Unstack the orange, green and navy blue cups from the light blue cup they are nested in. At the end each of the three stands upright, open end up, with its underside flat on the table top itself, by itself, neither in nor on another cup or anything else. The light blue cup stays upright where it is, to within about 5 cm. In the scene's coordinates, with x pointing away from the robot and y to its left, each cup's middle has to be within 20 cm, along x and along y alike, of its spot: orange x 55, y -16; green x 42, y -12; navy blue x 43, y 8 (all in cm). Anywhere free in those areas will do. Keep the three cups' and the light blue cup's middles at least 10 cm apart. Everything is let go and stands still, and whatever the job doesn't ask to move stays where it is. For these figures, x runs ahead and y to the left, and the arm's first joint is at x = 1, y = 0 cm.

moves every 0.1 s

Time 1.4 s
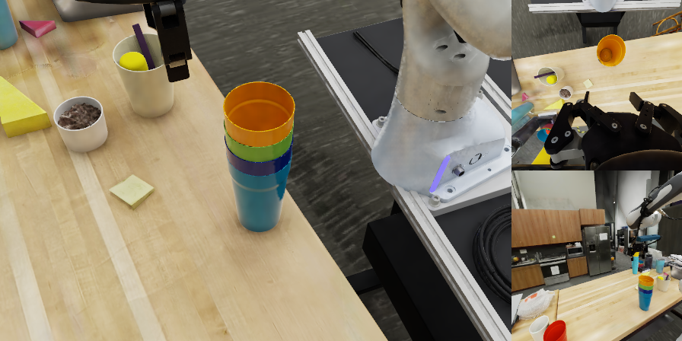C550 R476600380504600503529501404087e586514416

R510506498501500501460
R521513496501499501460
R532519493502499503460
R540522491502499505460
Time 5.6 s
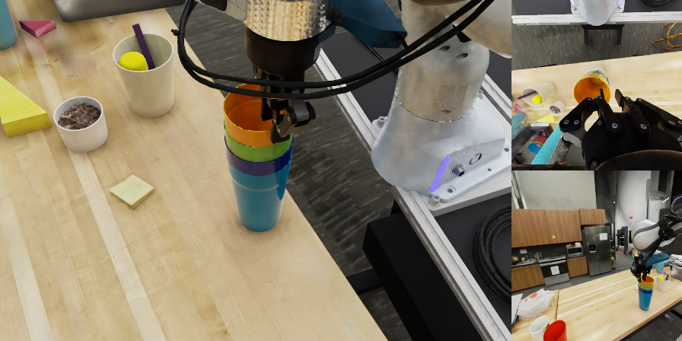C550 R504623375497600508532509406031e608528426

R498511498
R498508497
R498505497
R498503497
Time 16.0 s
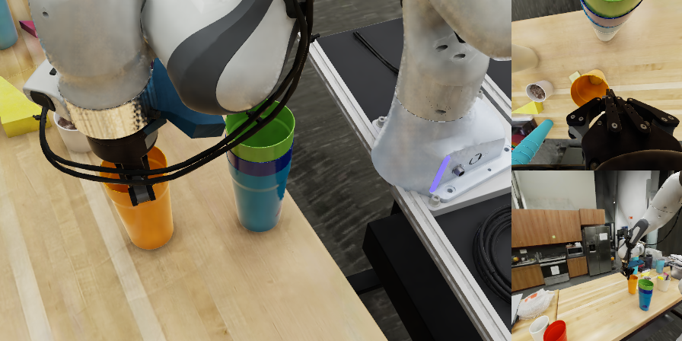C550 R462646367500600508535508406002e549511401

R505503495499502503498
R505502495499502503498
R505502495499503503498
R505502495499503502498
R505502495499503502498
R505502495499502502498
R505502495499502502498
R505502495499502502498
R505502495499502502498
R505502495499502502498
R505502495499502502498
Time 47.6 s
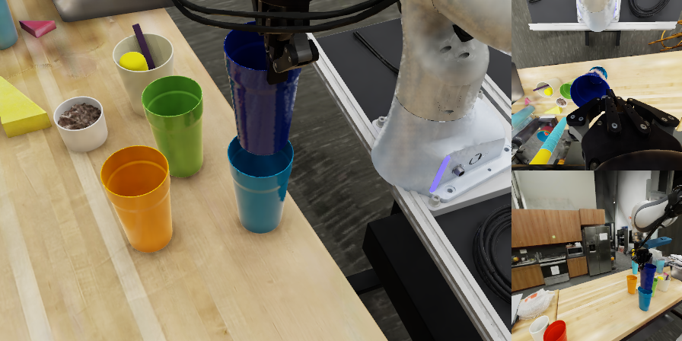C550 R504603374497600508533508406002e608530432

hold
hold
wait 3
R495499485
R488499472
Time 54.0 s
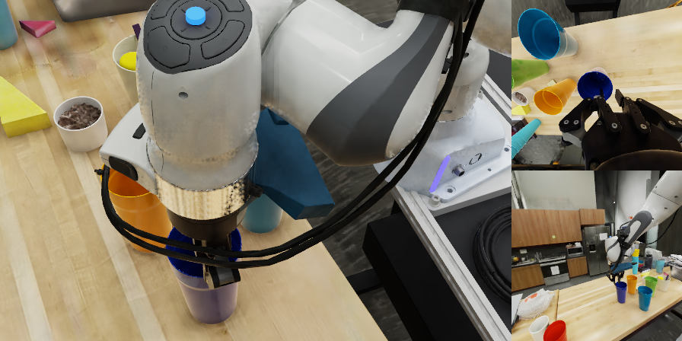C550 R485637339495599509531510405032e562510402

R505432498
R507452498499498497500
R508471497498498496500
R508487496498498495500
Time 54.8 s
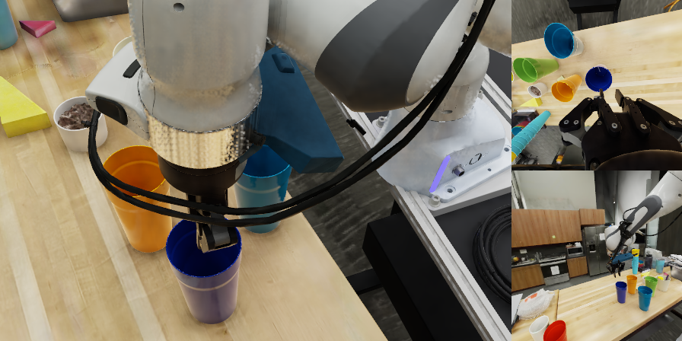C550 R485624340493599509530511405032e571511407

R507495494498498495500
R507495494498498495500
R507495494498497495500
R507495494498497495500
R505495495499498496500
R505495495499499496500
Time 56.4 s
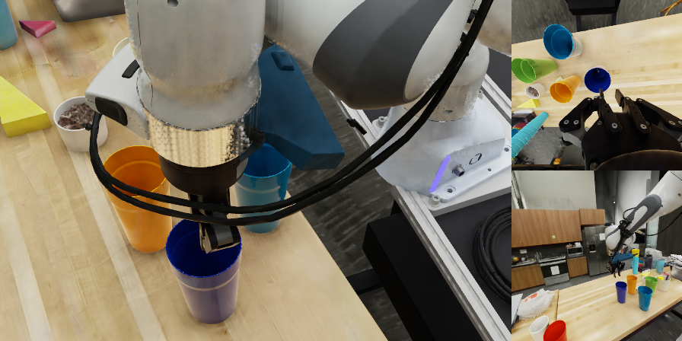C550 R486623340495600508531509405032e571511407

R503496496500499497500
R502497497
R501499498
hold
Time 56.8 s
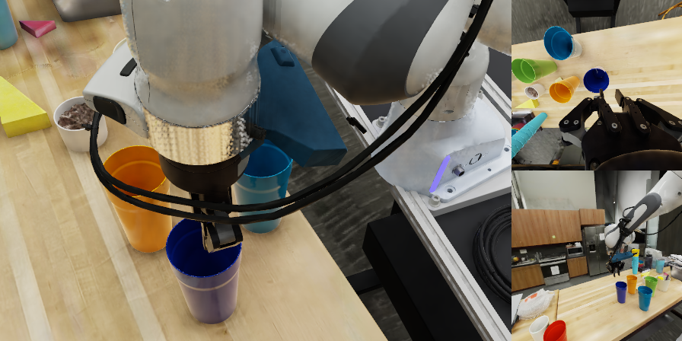C550 R486622339497600508532509406032e571511407

hold
hold
hold
hold
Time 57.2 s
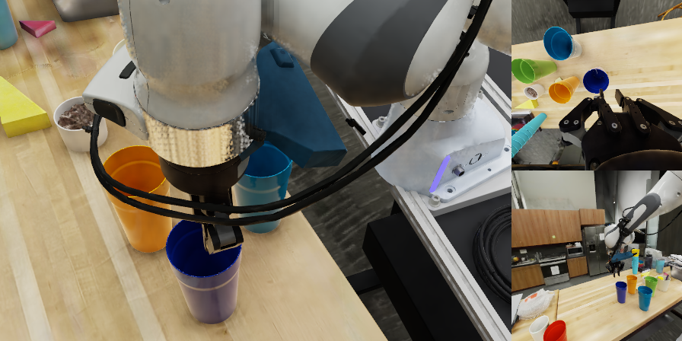C550 R486623339497600508532509406032e570511407

hold
hold
hold
hold
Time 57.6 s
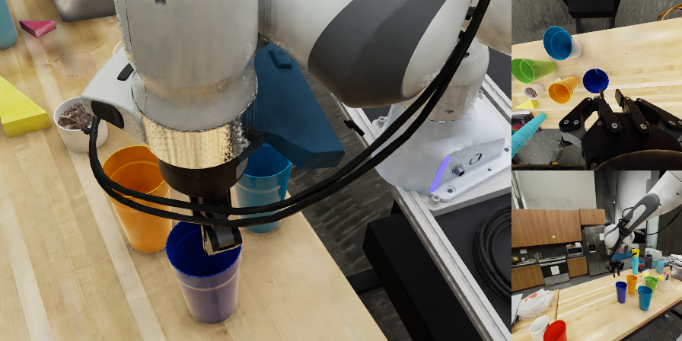C550 R486623339498600508532509406032e570511407

hold
hold
hold
hold
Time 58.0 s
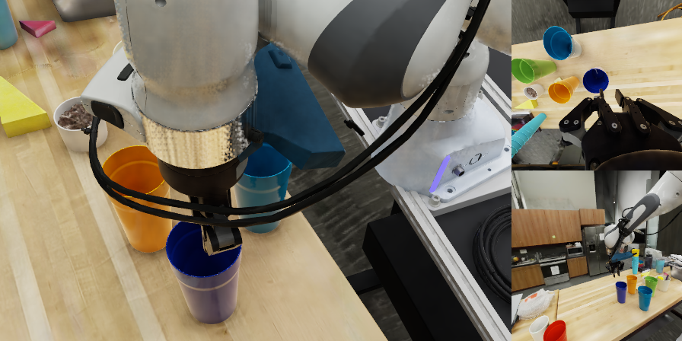C550 R486623339498600508532509406032e570511407

hold
hold
hold
hold
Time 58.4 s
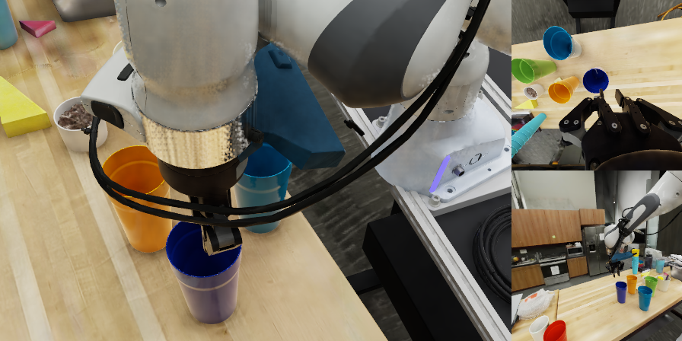C550 R486623339498600508532509406032e570511407

hold
hold
hold
hold
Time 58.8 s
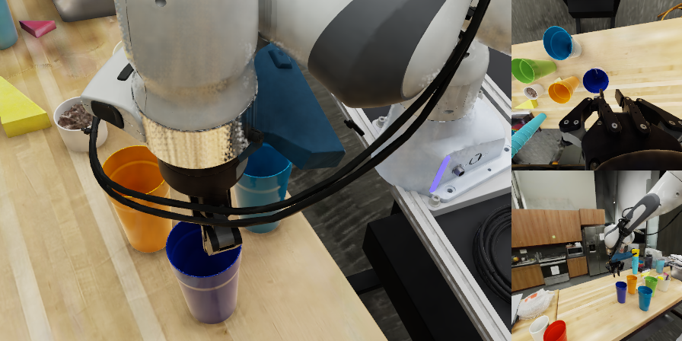C550 R486623339498600508532509406032e570511407

done
